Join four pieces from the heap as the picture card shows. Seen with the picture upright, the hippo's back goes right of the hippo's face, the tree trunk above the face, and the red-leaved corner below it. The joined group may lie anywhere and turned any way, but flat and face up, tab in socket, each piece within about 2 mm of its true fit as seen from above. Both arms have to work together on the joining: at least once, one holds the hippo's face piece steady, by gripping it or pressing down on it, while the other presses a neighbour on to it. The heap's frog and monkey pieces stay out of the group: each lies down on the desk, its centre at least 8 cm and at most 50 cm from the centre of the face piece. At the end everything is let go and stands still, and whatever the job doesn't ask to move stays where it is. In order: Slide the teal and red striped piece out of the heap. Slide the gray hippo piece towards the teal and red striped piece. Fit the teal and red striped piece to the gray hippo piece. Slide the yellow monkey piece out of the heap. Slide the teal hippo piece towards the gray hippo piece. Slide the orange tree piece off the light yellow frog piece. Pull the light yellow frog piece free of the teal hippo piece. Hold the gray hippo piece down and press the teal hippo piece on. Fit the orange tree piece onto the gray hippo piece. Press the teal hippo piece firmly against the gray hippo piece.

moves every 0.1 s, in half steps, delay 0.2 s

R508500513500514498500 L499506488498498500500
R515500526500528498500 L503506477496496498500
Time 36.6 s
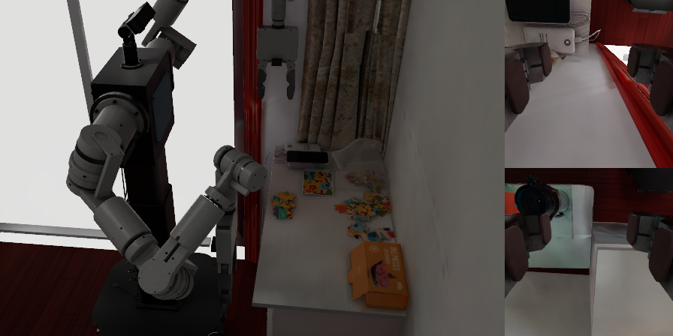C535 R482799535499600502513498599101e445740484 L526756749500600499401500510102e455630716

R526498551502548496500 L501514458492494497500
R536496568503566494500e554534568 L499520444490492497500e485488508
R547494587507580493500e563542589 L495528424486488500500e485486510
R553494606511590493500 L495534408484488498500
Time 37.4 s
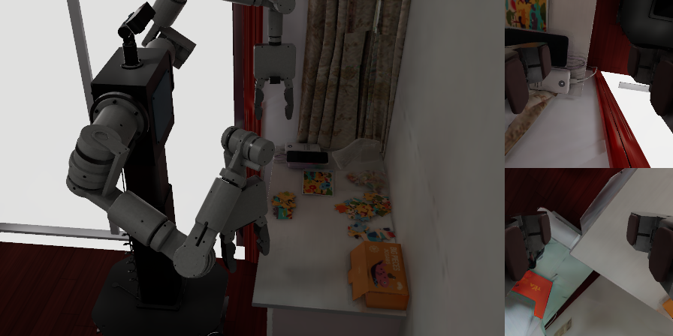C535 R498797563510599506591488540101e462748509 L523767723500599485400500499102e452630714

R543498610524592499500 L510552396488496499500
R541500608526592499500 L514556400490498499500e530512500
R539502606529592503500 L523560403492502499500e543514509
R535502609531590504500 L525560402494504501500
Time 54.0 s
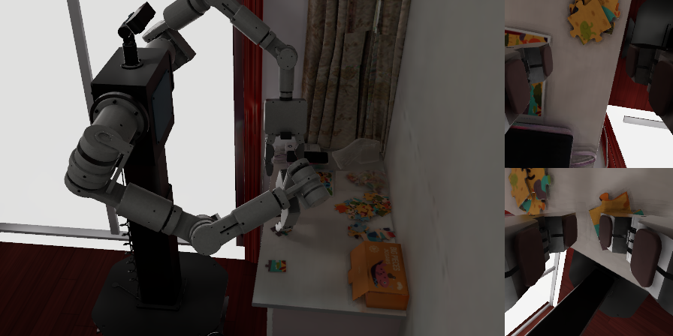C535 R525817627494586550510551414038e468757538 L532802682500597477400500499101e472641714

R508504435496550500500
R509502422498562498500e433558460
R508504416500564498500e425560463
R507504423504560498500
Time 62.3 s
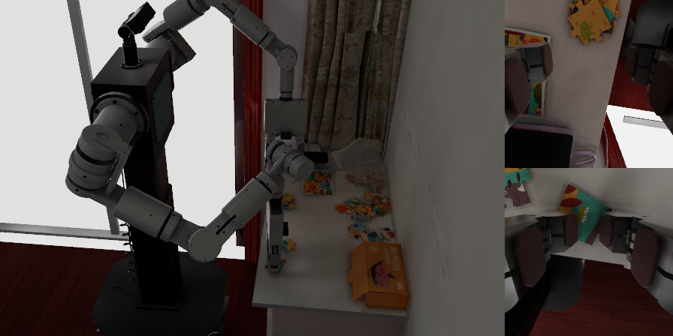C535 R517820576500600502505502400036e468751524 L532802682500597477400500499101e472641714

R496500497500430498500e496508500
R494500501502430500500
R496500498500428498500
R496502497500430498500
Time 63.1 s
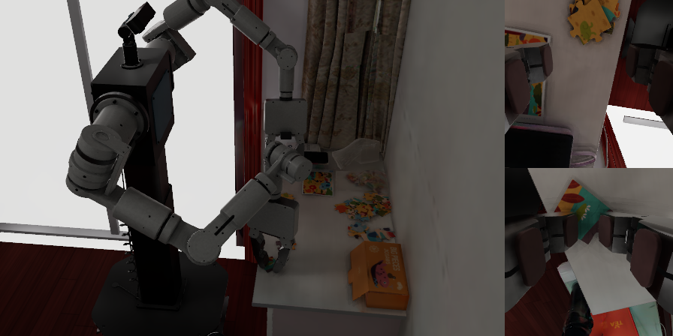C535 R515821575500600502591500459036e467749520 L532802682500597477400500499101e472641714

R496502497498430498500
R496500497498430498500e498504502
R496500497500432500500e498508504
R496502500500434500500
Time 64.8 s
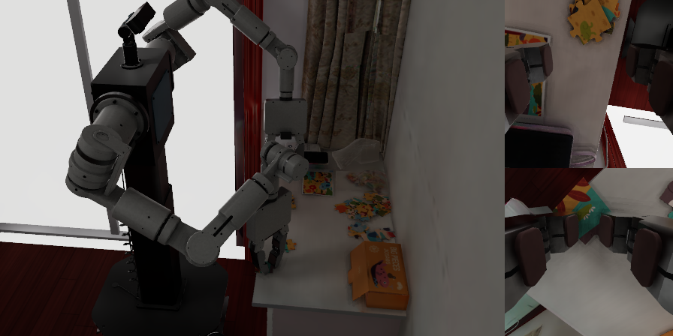C535 R513821574501600501577499564036e467750520 L532802682500597477400500499101e472641714

R494502501e496516515
R497502504
hold
hold
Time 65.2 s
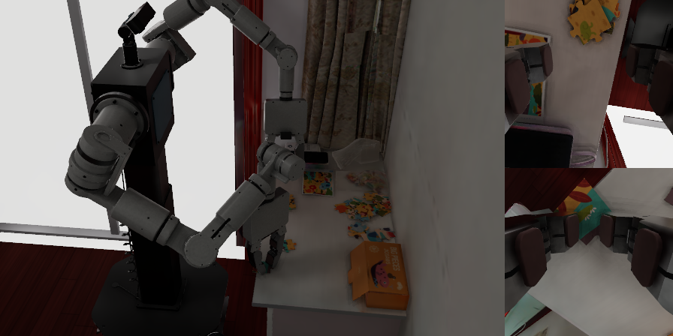C535 R511821574501600501579499561036e466753521 L532802682500597477400500499101e472641714

R500496500
R500492500
R498490500500500500506
R496488500500500500506
R486486502498486500518e500508514
R478486505498472500520e498512514
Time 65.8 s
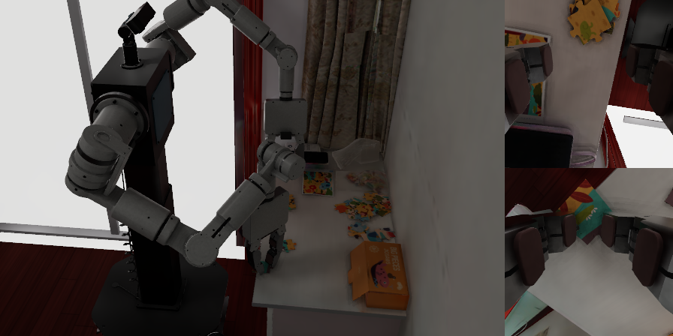C535 R510820574500600501579499561040e466752522 L532802682500597477400500499101e472641714

R467494512500450500525
R461502509500432500519
R460504505500430500523
R464504504498434500516
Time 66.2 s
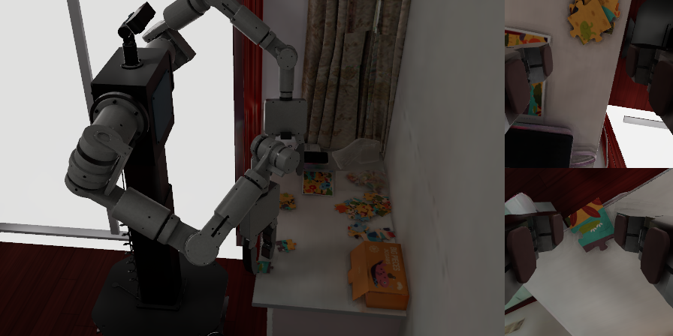C535 R505817576500600501558499581076e466753523 L532802682500597477400500499101e472641714

R476506503498454500513e495512505
R484506504500470500507e493516511
R493508505500486502500
R502510502
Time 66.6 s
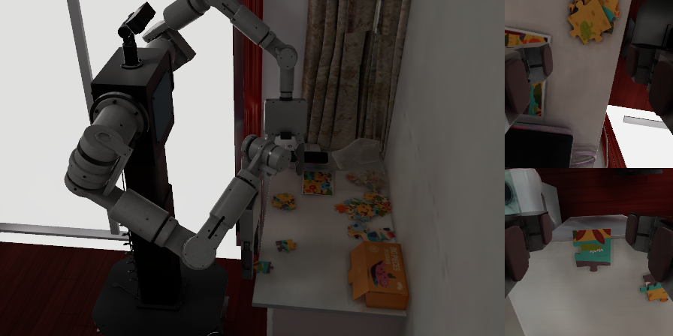C535 R499818576500600500520500598101e464754521 L532802682500597477400500499101e472641714

R502506500
hold
hold
hold
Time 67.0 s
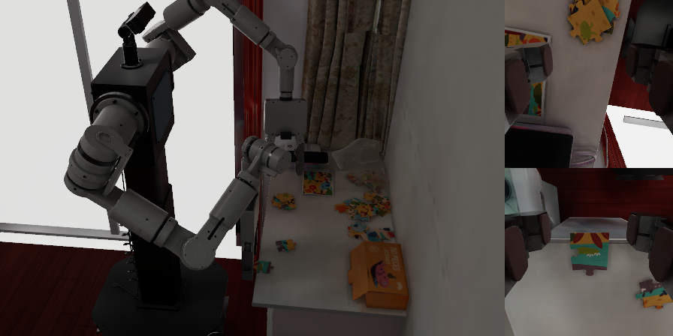C535 R498820577499600500517500599101e464755522 L532802682500597477400500499101e472641714

R500506502
R500510502500498500500
R500512500
R500512498
R500512500e489518507
R500510500e489520509
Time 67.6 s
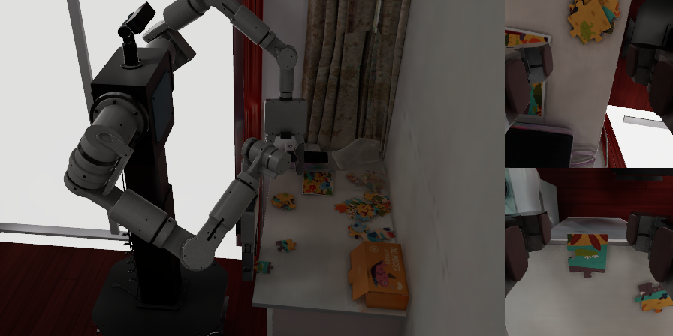C535 R498821577499600500515500599101e463756522 L532802682500597477400500499101e472641714

R498506504502500500482
R498504500502500500482
R500504500500500500493
R500502500500500500486
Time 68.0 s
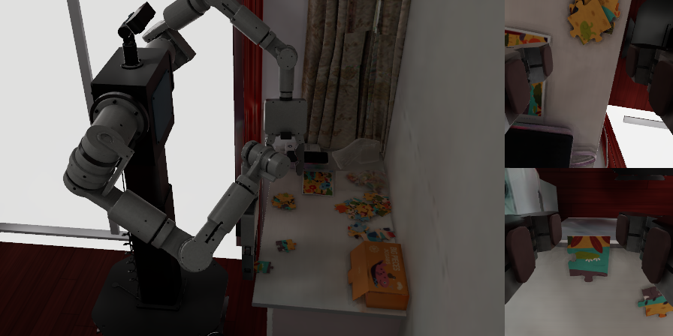C535 R498824577499600500515500599081e462759523 L532802682500597477400500499101e472641714

R500502500500500500489
R500502500500500500493
R500502500500500500494e495512511
R500504500500500500492e495512513
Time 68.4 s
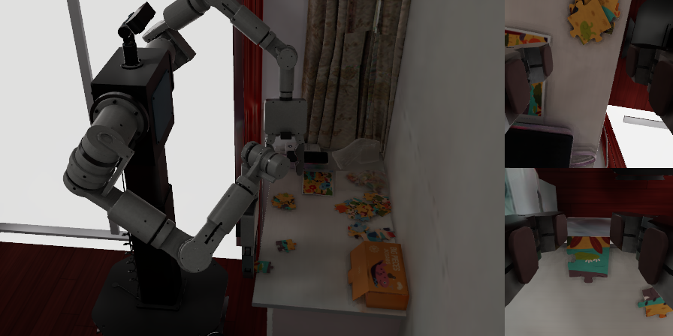C535 R498824577499600500516500599060e461759523 L532802682500597477400500499101e472641714

R498502504500500500506
hold
hold
hold
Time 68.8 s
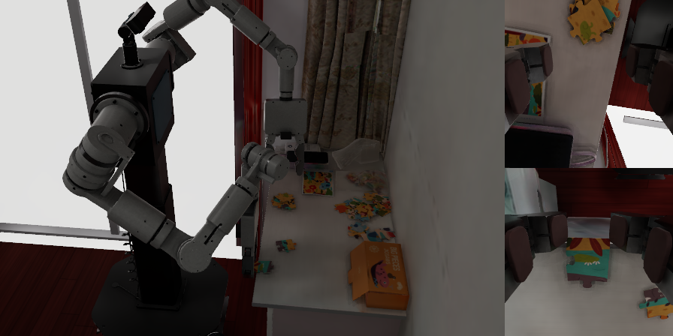C535 R498825577499600500515500599048e461760524 L532802682500597477400500499101e472641714

hold
R500496500
R500492500
R504488500
R506484499
R510480499
R512480499
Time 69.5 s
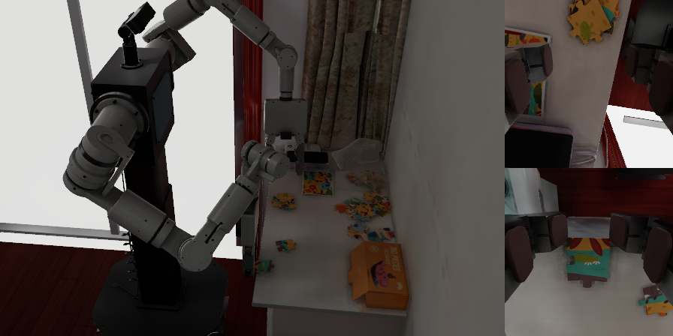C535 R499823577500600499515501599048e462760524 L532802682500597477400500499101e472641714

R510484499e508498513
R506488499e504504514
R502492504
hold
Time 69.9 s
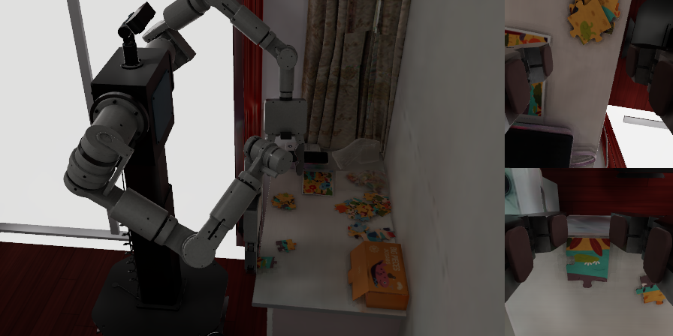C535 R501819576500600500515501599048e464758526 L532802682500597477400500499101e472641714

hold
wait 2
R500492502
R500486502500498502500
R503486512501494506500
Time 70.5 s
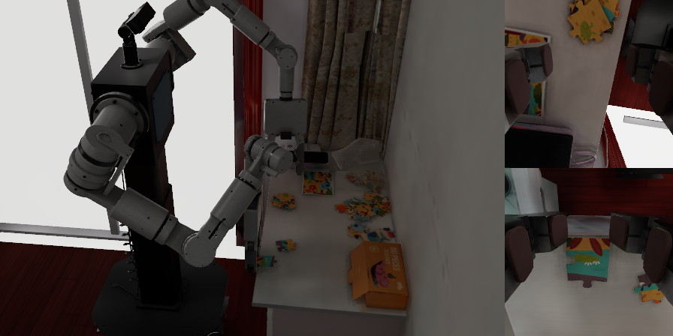C535 R501818577499600500515500599048e464758527 L532802682500597477400500499101e472641714

R507490521499492510500
R508490537498486516500
R509488545498482520500e541462570
R513484555499480524500e544450583
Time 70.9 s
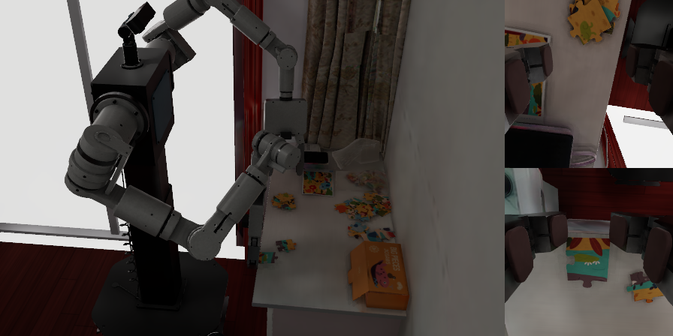C535 R501816580493600499511501599048e468754532 L532802682500597477400500499101e472641714

R514482563499478528500
R515484555501480524500
R511486545500484520500
R508490533502488516500
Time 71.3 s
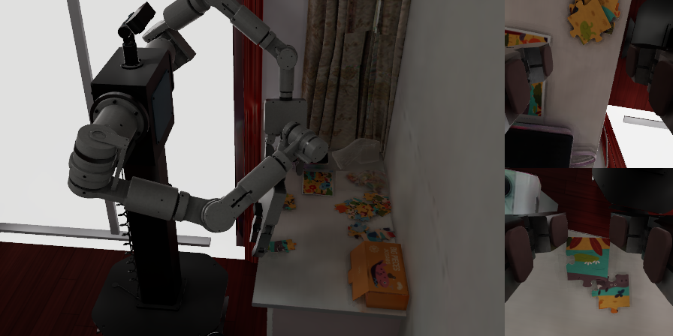C535 R504813591475597497494502600048e477743548 L532802682500597477400500499101e472641714

R502494530501492512500
R493504527503496508500
R490512521505496505500
R495514505
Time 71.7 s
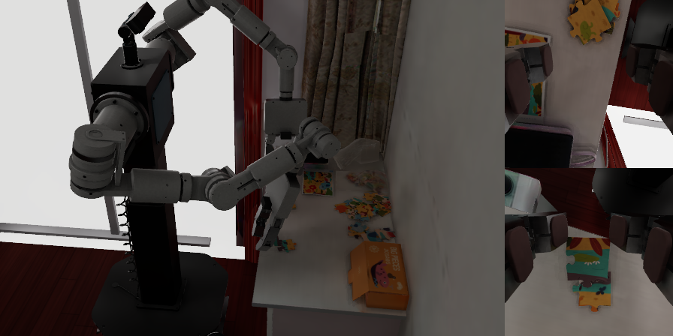C535 R506812596467594494486501599048e479739564 L532802682500597477400500499101e472641714

R496512498
R498510498
R498508498e504492483
R498506500e506490479
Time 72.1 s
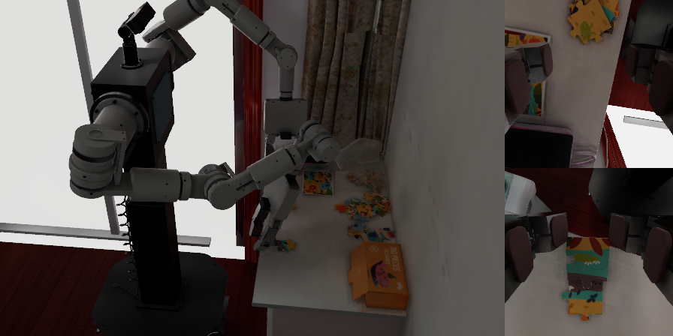C535 R504815598465594495485500599048e478740566 L532802682500597477400500499101e472641714

R501508492
R502504496
hold
hold
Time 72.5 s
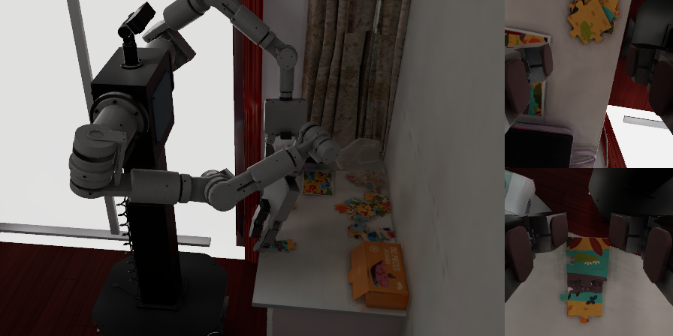C535 R504816598465594495484499599048e478739564 L532802682500597477400500499101e472641714

hold
R500502498
R502506498
R504506498
R502506498e506486485
R502504498e508484481
R503506490
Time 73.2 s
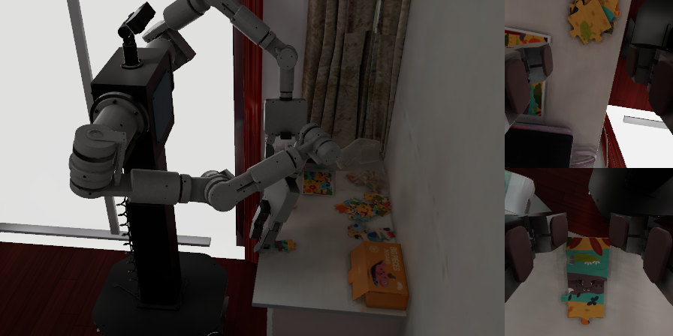C535 R504817598465594496484499599048e478739563 L532802682500597477400500499101e472641714

R502504496
hold
hold
hold
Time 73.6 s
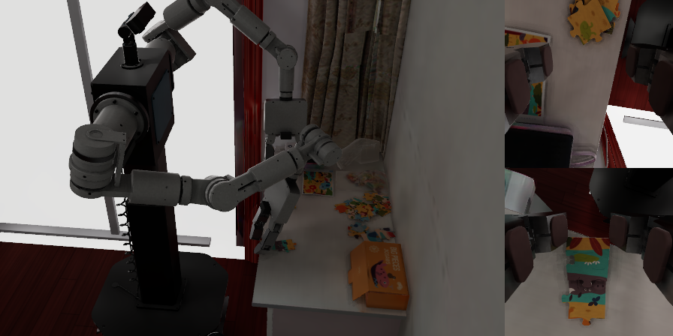C535 R505817597465594495484499599048e479738561 L532802682500597477400500499101e472641714

R500502498
R500504500
R500506500
R500506500500498500500
R498506500e505490489
R498506500e504488485
R503506492
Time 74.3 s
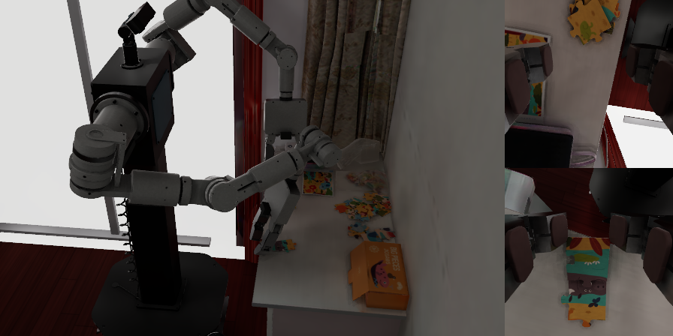C535 R504819598465594495484499599048e479738561 L532802682500597477400500499101e472641714

R502502496
hold
hold
hold
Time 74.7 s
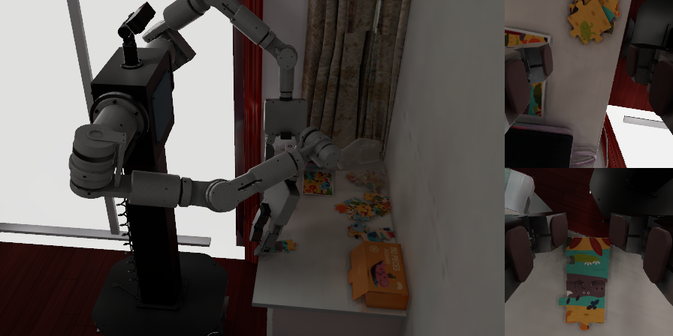C535 R505819597465594495484499599048e479737559 L532802682500597477400500499101e472641714

hold
R502492500
R502484500
R502488500
R502494500
R500500500e499502510
R498504502
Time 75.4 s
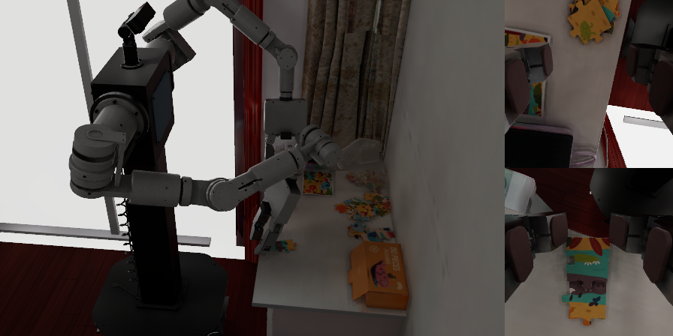C535 R505817597465594495484500599048e480737559 L532802682500597477400500499101e472641714

R498504502
R498504500
hold
hold
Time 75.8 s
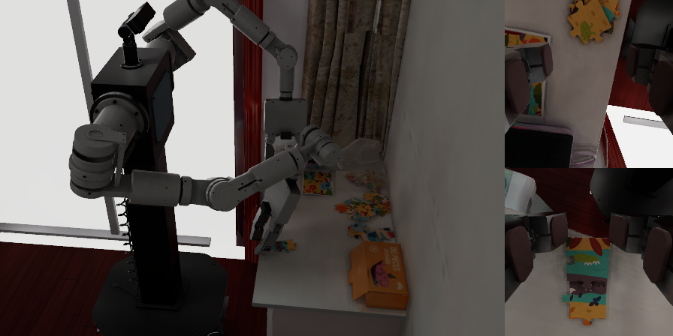C535 R505818597465594495484500599048e479737560 L532802682500597477400500499101e472641714

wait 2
R500504500
R500506500
R498506500
R498506500
R500506500e503492492
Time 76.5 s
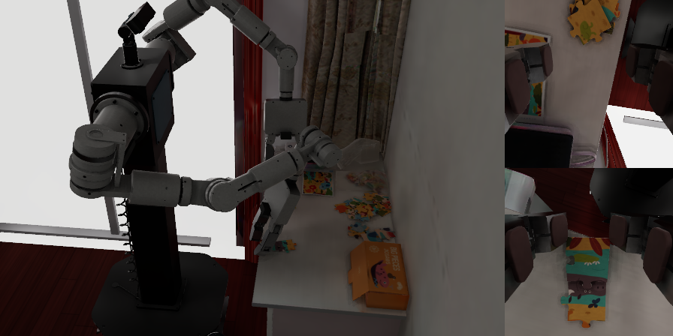C535 R505819597465594495484499599048e479738560 L532802682500597477400500499101e472641714

R500506500e505488489
R501506494
R502502496
hold
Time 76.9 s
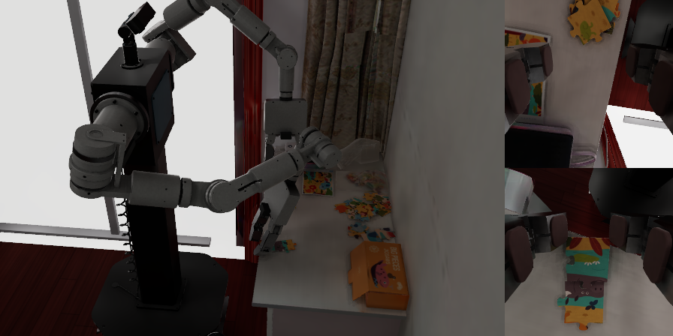C535 R504819598465594495484499599048e479737558 L532802682500597477400500499101e472641714

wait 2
R502492500
R504484498
R504488498
R504494500
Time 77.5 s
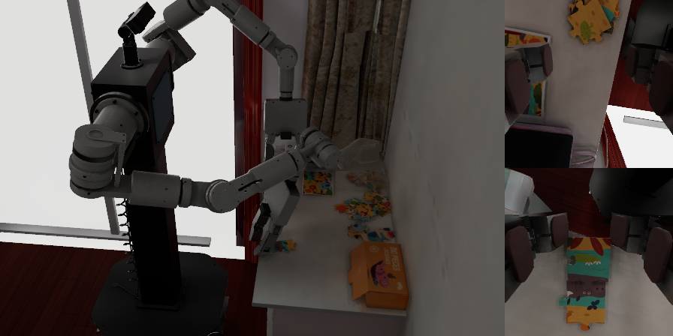C535 R505819597465594495484499599049e480737558 L532802682500597477400500499101e472641714

R500500500
R498504500
R498506500
R498506500
